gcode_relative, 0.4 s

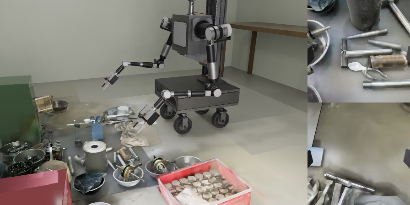R 700 -431 286, 72 -2 -69, -2 -100 0, 82. L 637 432 251, 72 3 -69, 4 -100 -1, 82. Base. Camera 1064 1965 1007, -31 -89 -34, -94 33 0

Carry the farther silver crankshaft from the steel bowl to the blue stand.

M100 (base) 17.1 -10.4 0.0
